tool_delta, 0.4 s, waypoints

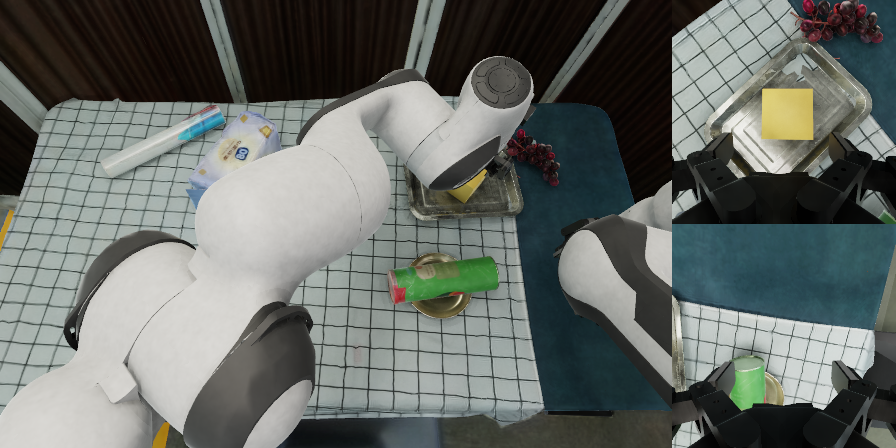R 371 630 175, -1 100 0, 14 0 -99, 85. L 262 685 438, 20 94 28, 76 3 -65, 85. Camera 836, 0 92 40, 100 0 0

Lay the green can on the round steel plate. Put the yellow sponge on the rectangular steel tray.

R500500500500500500501 L497504498496501500499
